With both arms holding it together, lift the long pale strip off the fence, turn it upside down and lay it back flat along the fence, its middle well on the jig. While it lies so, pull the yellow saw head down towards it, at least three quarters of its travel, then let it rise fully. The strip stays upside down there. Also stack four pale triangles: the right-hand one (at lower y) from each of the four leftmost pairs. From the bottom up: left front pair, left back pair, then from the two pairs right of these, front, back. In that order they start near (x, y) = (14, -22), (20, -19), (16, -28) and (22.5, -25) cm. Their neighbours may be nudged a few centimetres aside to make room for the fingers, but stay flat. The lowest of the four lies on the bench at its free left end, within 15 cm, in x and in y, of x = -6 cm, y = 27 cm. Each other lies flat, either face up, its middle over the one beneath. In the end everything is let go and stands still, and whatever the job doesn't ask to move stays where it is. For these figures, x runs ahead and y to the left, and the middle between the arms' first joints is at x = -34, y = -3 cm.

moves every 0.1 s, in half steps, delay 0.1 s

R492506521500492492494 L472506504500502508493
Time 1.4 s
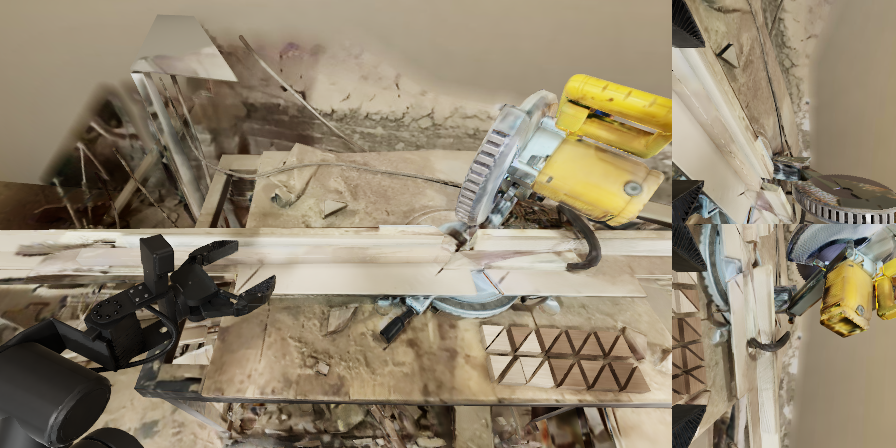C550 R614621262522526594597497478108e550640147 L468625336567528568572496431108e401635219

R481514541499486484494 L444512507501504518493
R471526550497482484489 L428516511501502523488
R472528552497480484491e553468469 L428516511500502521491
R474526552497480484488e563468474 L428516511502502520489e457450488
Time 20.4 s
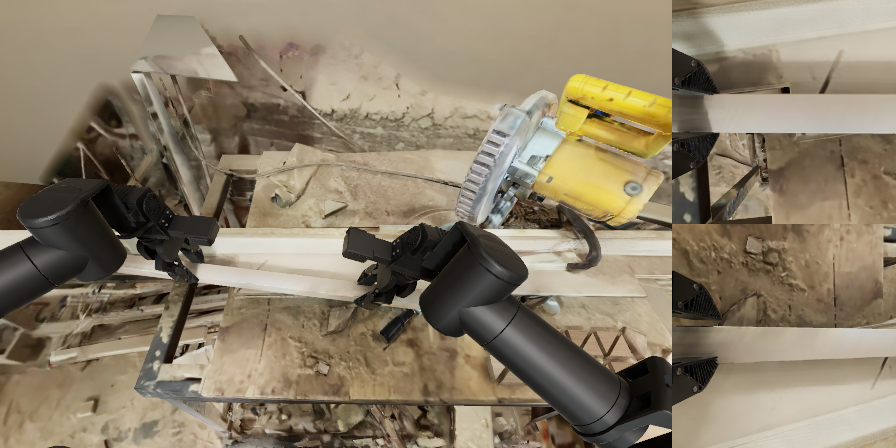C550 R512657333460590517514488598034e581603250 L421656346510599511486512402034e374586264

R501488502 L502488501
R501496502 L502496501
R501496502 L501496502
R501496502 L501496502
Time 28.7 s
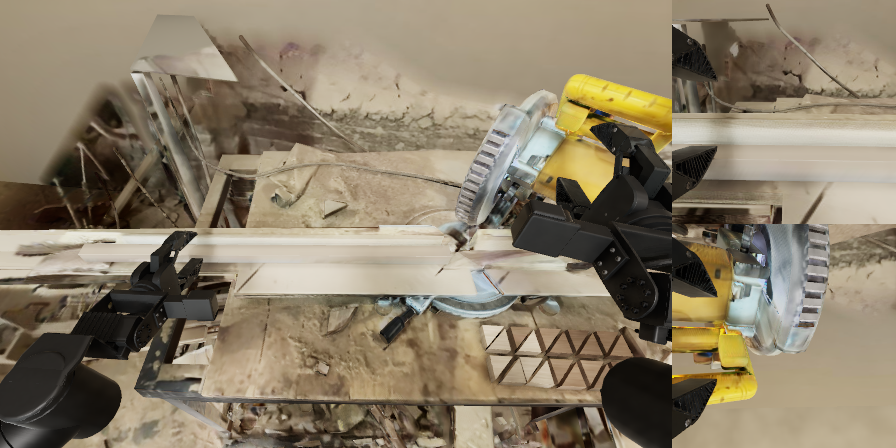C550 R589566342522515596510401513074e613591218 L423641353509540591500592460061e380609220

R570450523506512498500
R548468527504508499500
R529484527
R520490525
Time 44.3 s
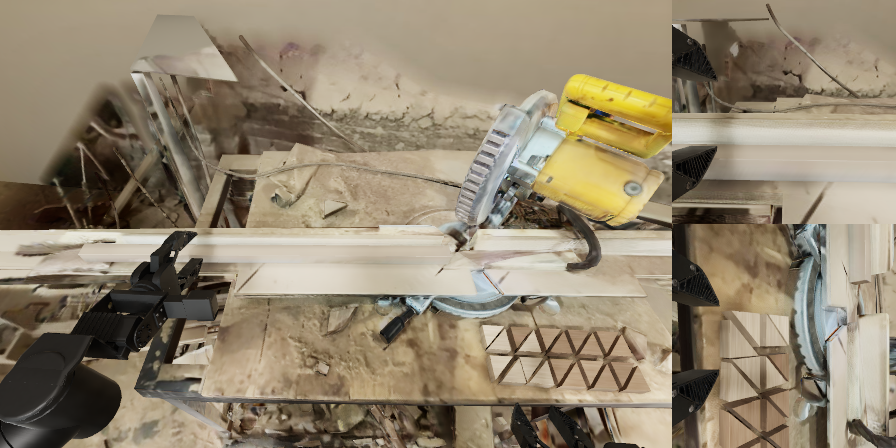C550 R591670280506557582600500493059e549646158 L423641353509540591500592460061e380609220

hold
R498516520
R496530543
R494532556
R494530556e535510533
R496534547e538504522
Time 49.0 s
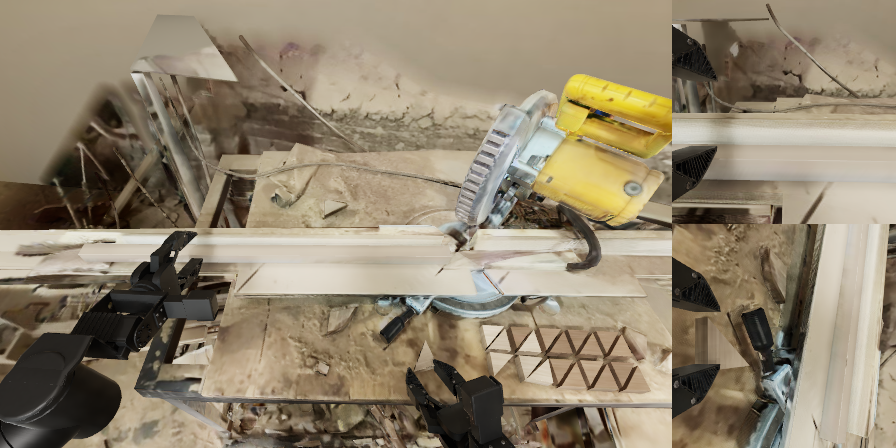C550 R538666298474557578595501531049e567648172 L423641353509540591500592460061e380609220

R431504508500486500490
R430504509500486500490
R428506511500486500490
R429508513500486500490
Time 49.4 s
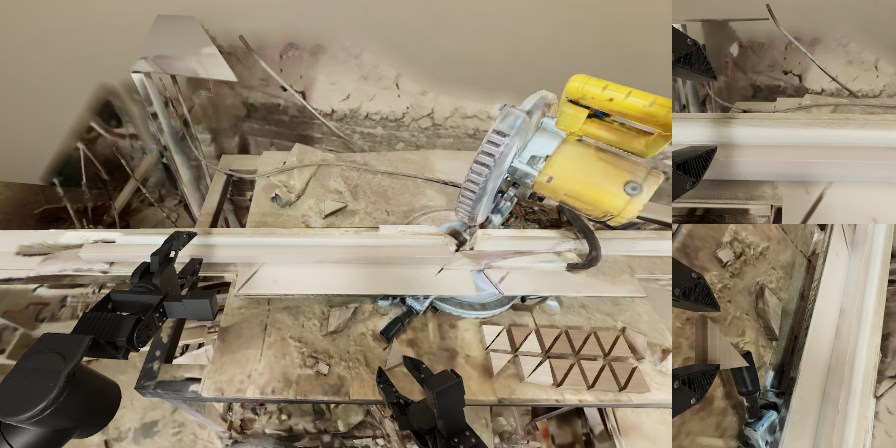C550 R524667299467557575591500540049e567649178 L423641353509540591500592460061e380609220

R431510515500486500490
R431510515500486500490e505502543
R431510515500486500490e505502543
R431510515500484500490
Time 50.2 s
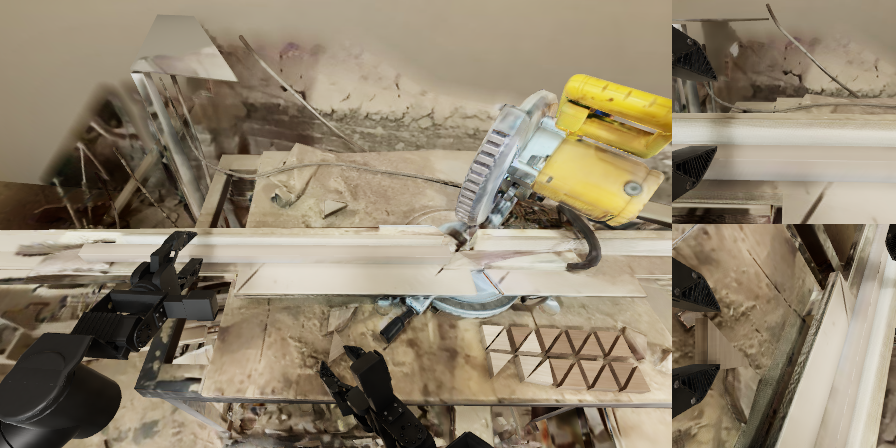C550 R498672305454557567582500557049e564650193 L423641353509540591500592460061e380609220

R429510513500484500490
R429510515500486500490
R433512514500486500490
R437514513500486500490e497492545
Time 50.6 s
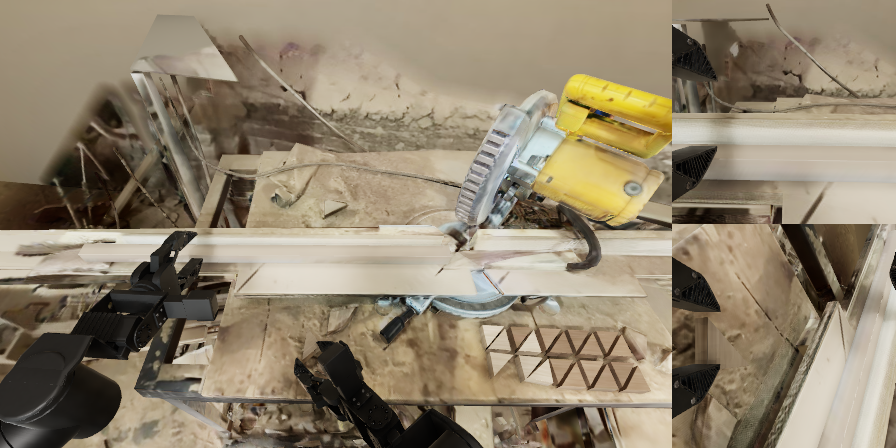C550 R484675307447558562576501565049e561650201 L423641353509540591500592460061e380609220

R463526509500492500490e508492527
R485534507
R498532499
R499522498
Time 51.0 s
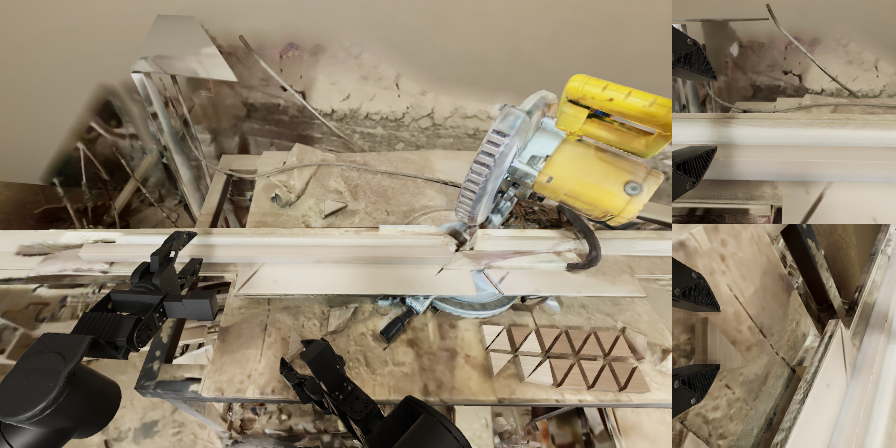C550 R477680309444557560573501568049e562649206 L423641353509540591500592460061e380609220

R499510496
R499506496e509498501
R499502496500500500514e510496505
R500500500502500499510
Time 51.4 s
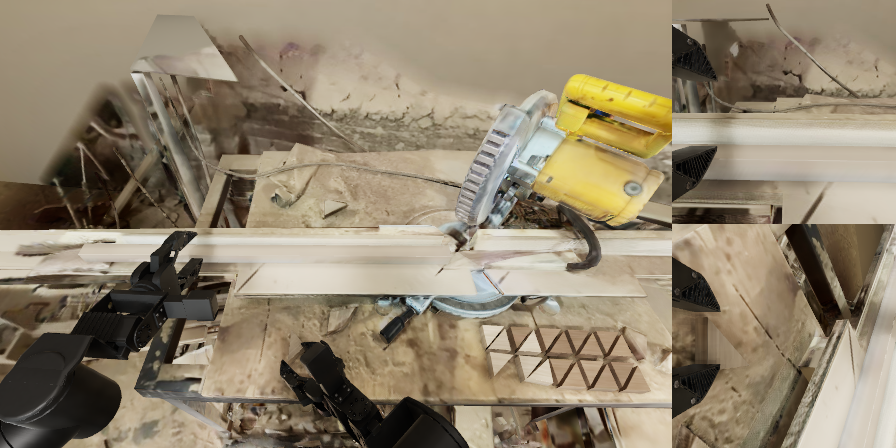C550 R477682309444557560573501568050e562649205 L423641353509540591500592460061e380609220

R506472492500500500507
R514446483
R517426487
R519430486
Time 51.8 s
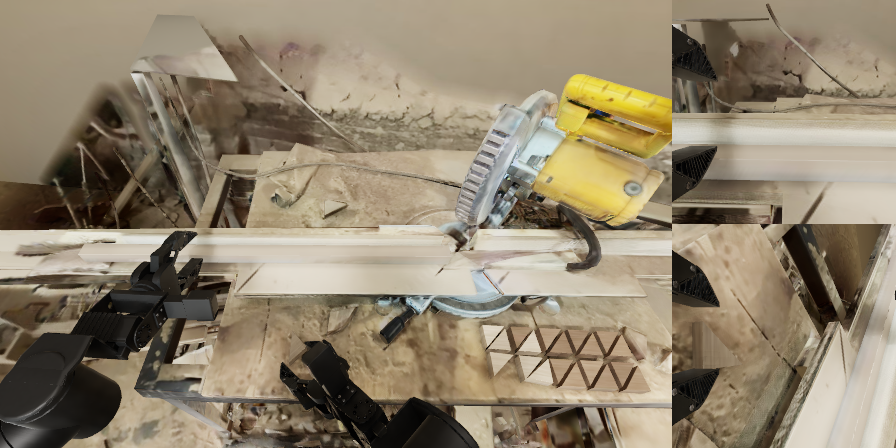C550 R479674306444558559573501568058e564648206 L423641353509540591500592460061e380609220

R510456493
R501480502e509496508
R498496501e511496507
hold
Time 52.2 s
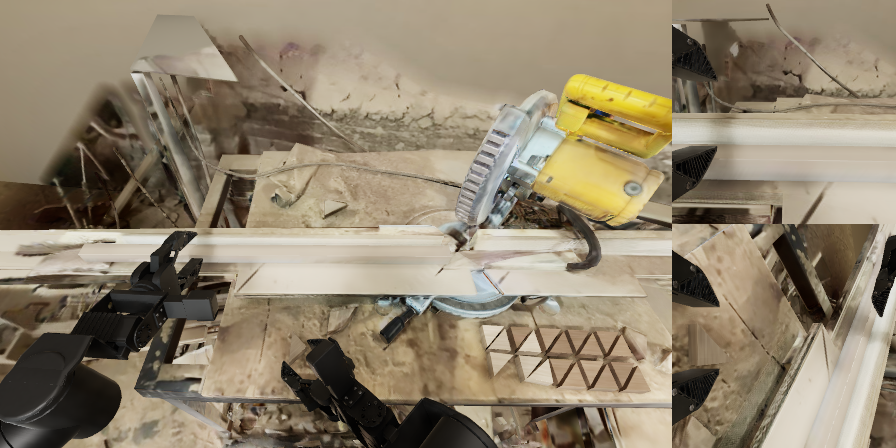C550 R481668305444557560573501568058e564648207 L423641353509540591500592460061e380609220

hold
hold
hold
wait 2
R528500496500506500500
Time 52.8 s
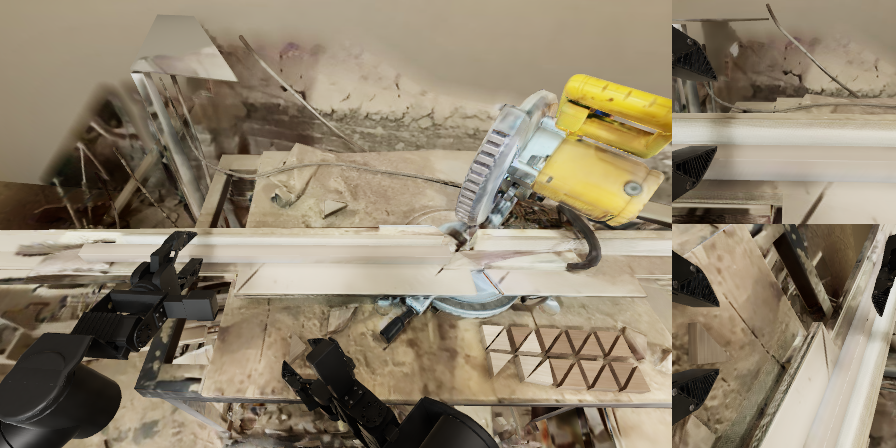C550 R481668305444557560573501568058e565648206 L423641353509540591500592460061e380609220

R557498489500512500500
R571500487500516500500
R569500485500516500500
R569500485500514500500
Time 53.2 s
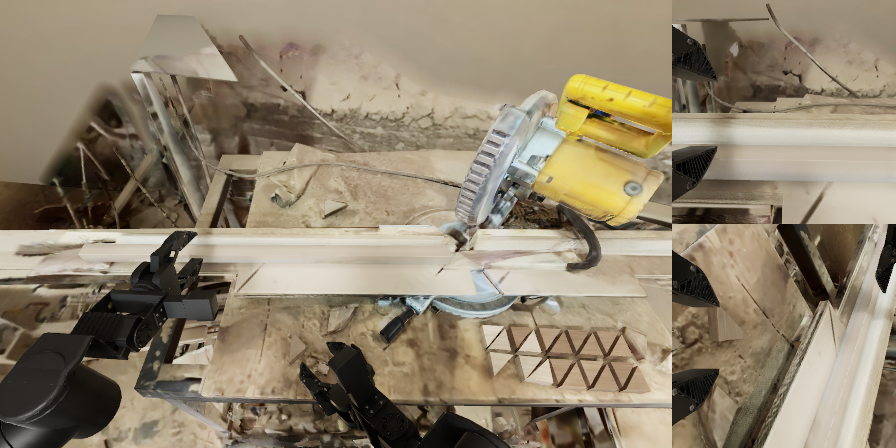C550 R492668304449557564579500562058e569648200 L423641353509540591500592460061e380609220

R569500485500514500500e528494454
R571498487500516500500
R571498487500516500500
R571498487501516502500
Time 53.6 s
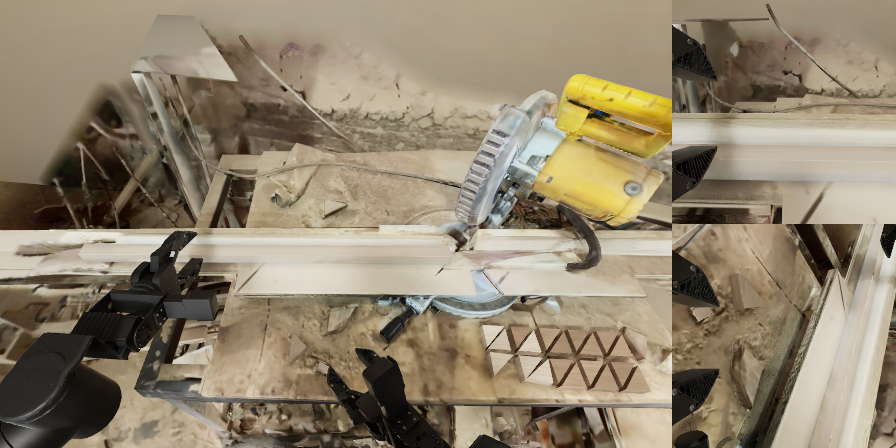C550 R506668301457557569585500553058e573647191 L423641353509540591500592460061e380609220

R571500485499516502500
R571502485498516501500
R571500487500516500500
R569500487500516500500
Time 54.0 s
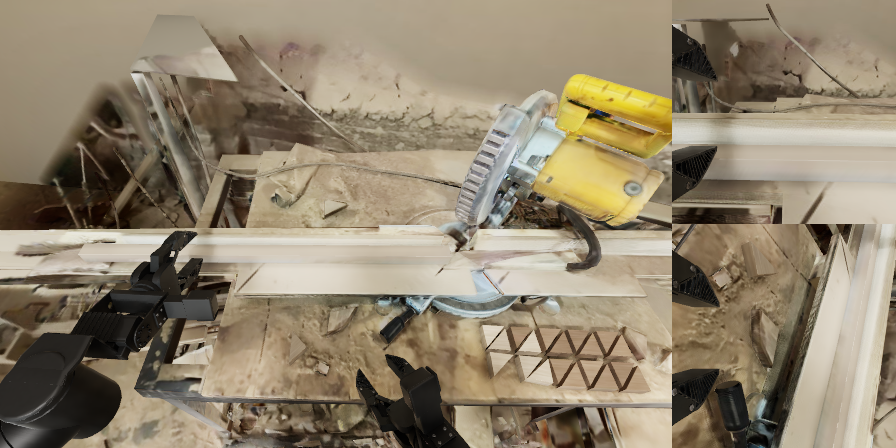C550 R520667299464557574590500544058e576645181 L423641353509540591500592460061e380609220

R570502489500516500500
R570502491500516500500
R572504491500516500500
R571502493500516500500
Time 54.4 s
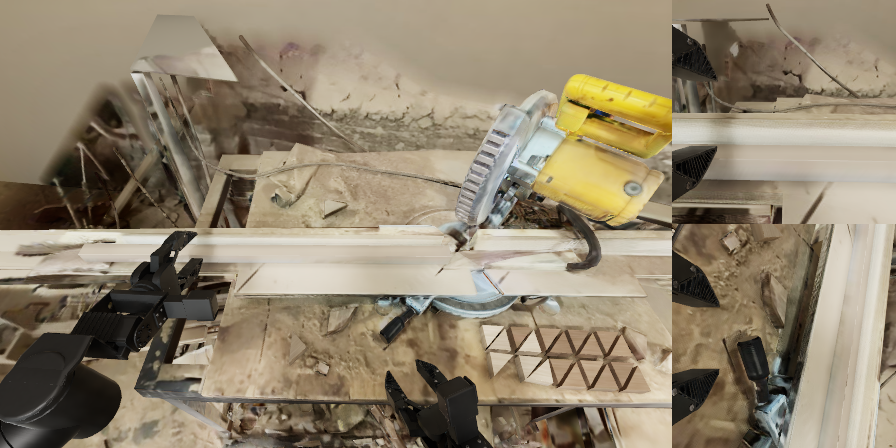C550 R535668297473557577594500533058e578643173 L423641353509540591500592460061e380609220

R570504491498516501500
R572502495500516500500
R572502497500516500500
R572506497498516501500
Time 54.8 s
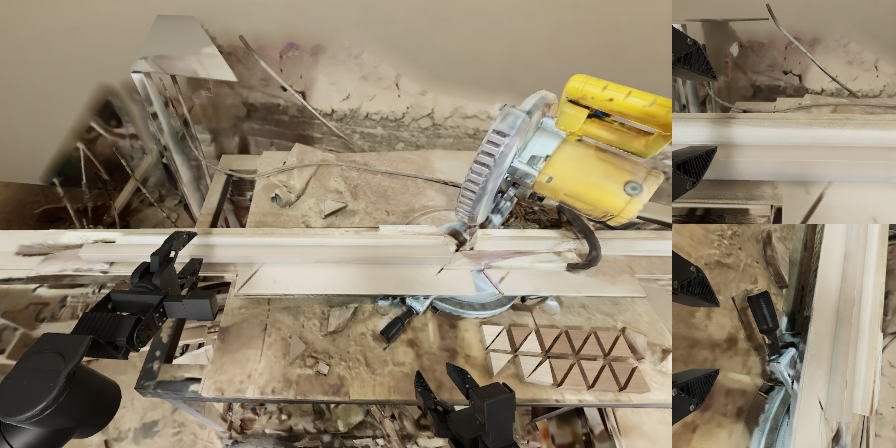C550 R549668297481557580597500522058e578642167 L423641353509540591500592460061e380609220

R572506497500516500500
R573506499500516500500
R572510497498516501500
R573506499500516500500
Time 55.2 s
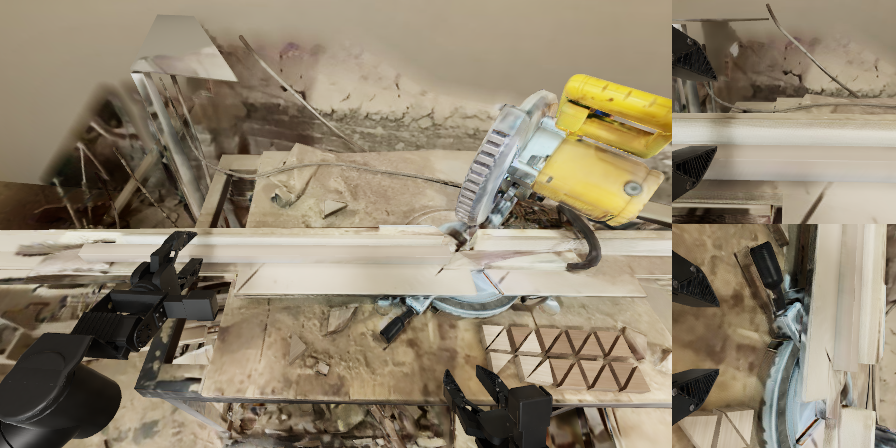C550 R566669297492557582599500510058e578641164 L423641353509540591500592460061e380609220

R570504497500516500500
R566506497498514501500
R556506498500512500500
R546504499500510500500
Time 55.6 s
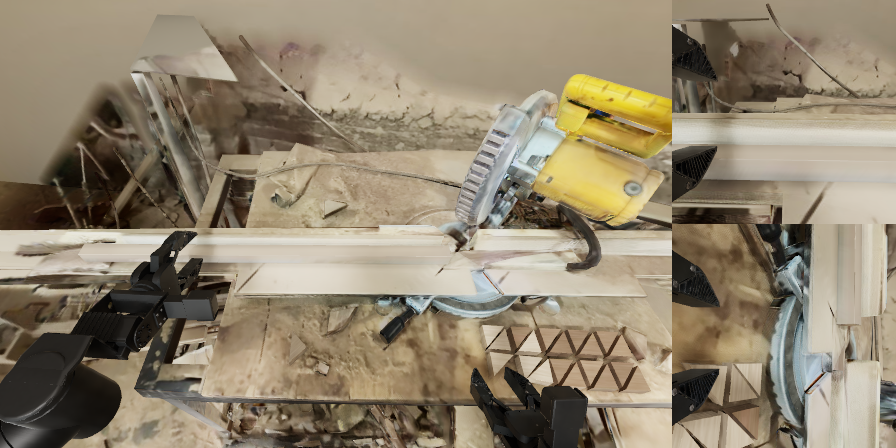C550 R579669297500557582600500500058e577640163 L423641353509540591500592460061e380609220

R525504499498506501500
R521502500501506502500
R523498501502506501500
R522502497500506500500
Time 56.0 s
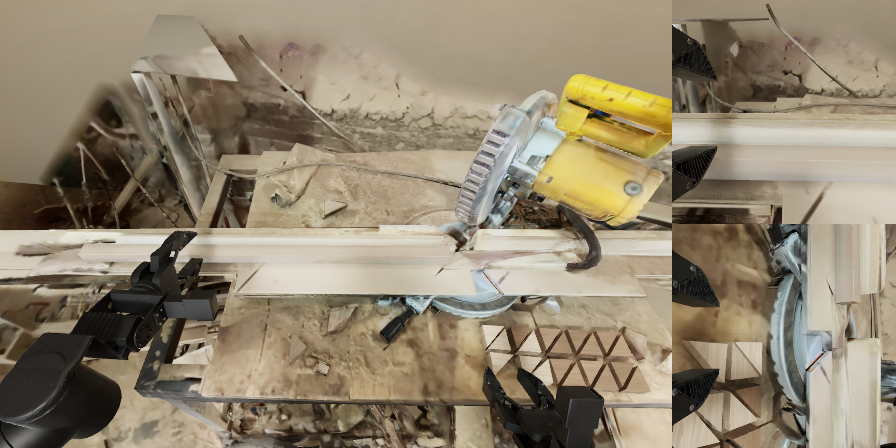C550 R584670297503557582600500496058e577641163 L423641353509540591500592460061e380609220

R518504497
R516502499498504501500
R516502499
R515498502502504499500
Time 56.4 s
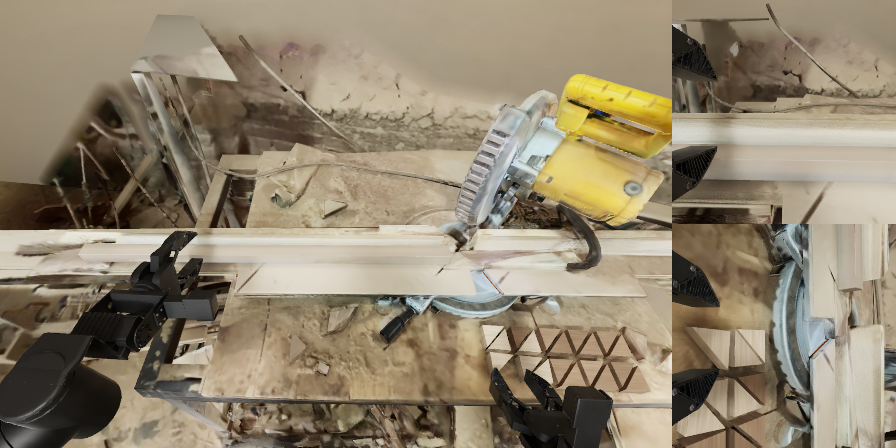C550 R587670296505558582600500494058e577641163 L423641353509540591500592460061e380609220

R515500500
R511504497
R508502498
R503502497e492504502
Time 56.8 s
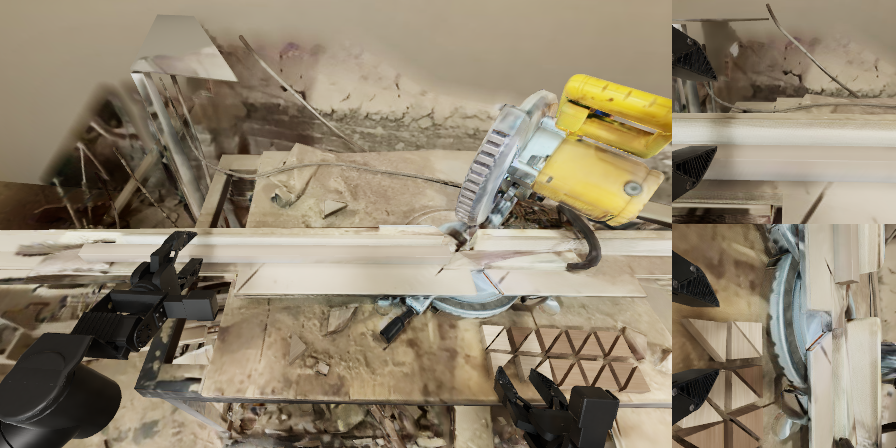C550 R589670297506557582600500493058e577641163 L423641353509540591500592460061e380609220

hold
hold
hold
hold
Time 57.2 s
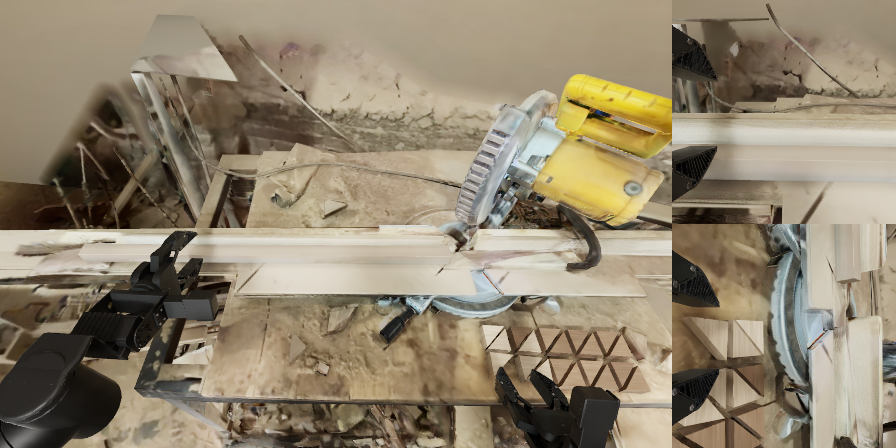C550 R589670296506557582600500493058e576641164 L423641353509540591500592460061e380609220

R500510521
R500520540
R497522551
R497522553
R498522555
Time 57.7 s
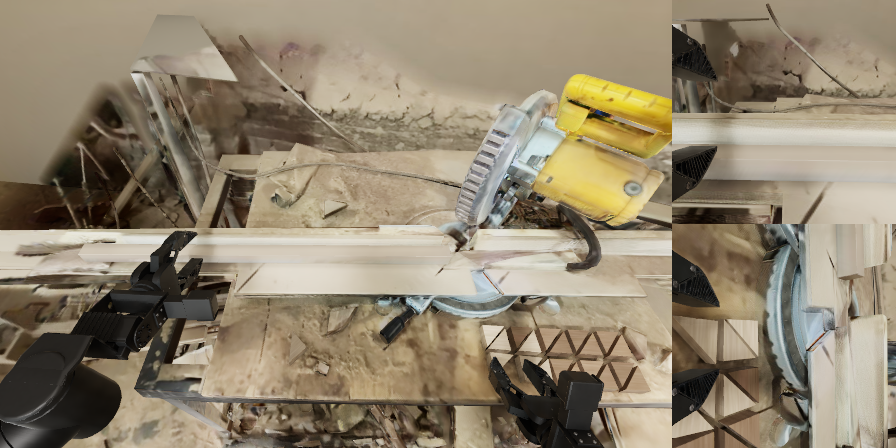C550 R589674303506557582600500492058e577643170 L423641353509540591500592460061e380609220

R497522553
R495524533
R496528514
R499522509
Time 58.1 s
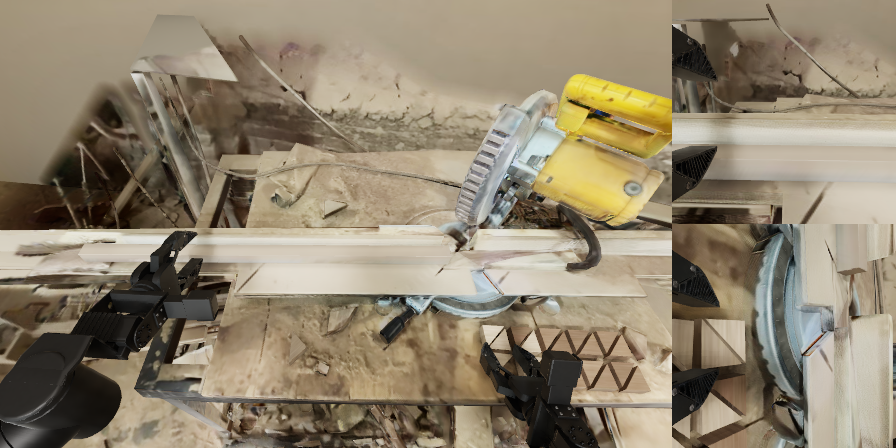C550 R589680312507556582600500492058e577645177 L423641353509540591500592460061e380609220

R498514513
R500504513498500501477
R498502507500500500478
R499500502500500500483
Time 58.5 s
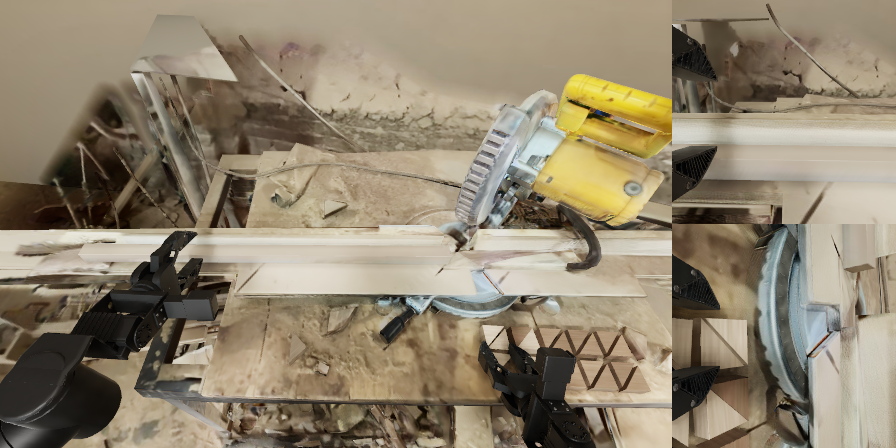C550 R589681313507557582600500492051e577645179 L423641353509540591500592460061e380609220

R498502501500500500487
R498476501500500500487
R498450501500500500487
R502430506
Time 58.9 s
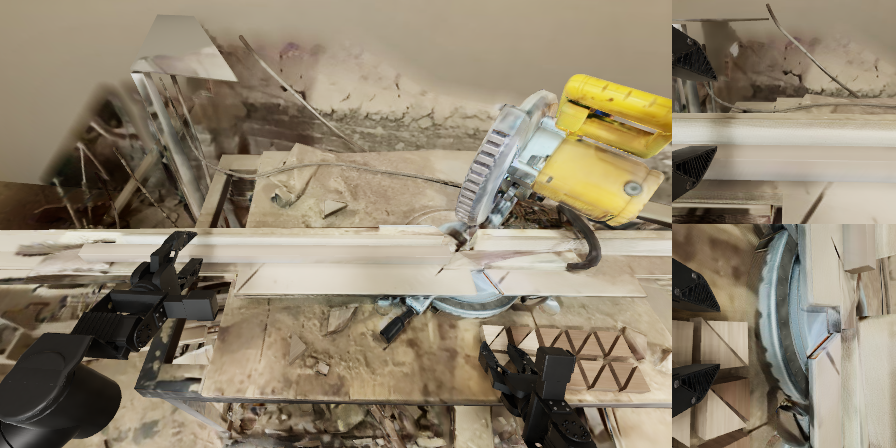C550 R589679312506558581600500492049e577645179 L423641353509540591500592460061e380609220

R504428507
R504456505
R504478507
hold
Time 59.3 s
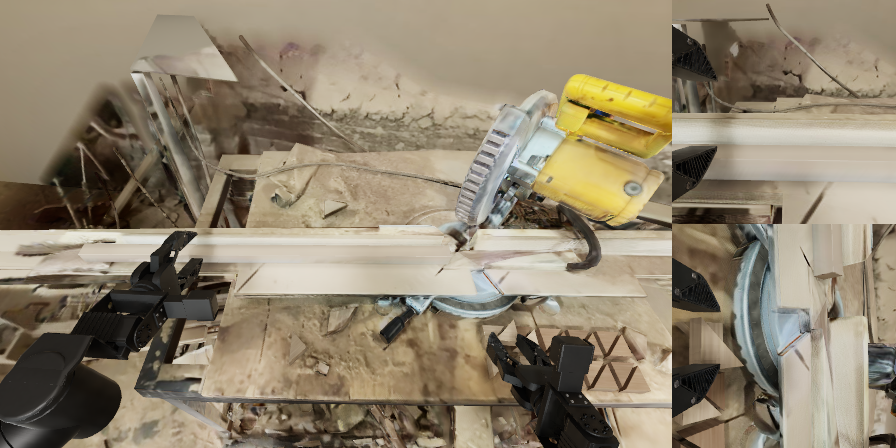C550 R589669313507557582600500492049e578645182 L423641353509540591500592460061e380609220

hold
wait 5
R472498496500494500490
R443494492500488500490
R428496489498486501490
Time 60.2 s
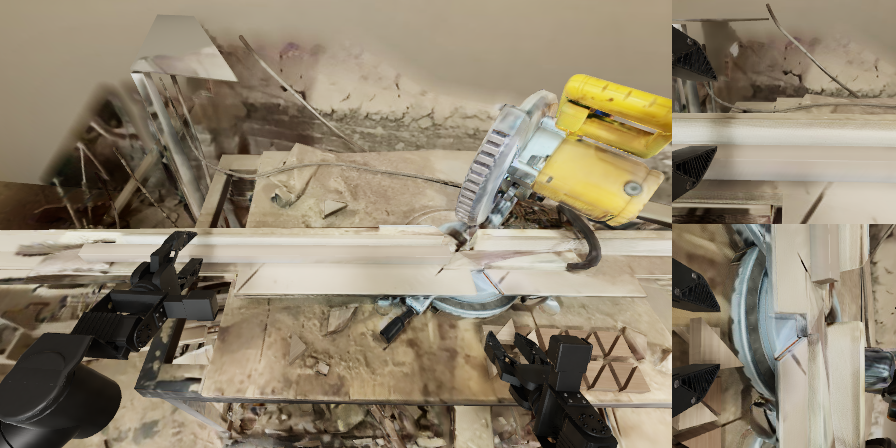C550 R586668313505557582600500495049e577645182 L423641353509540591500592460061e380609220

R428498489498486501490
R426498491501484502490
R426498489500484500490
R428498489500484500490
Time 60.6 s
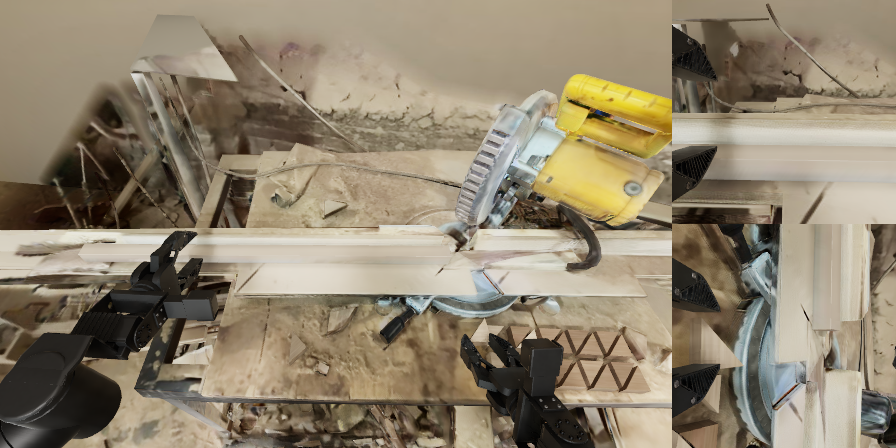C550 R572667312496557582600500505049e577645181 L423641353509540591500592460061e380609220

R428498489500484500490
R429498488498484501490
R428498489498486501490
R429492492500486500490
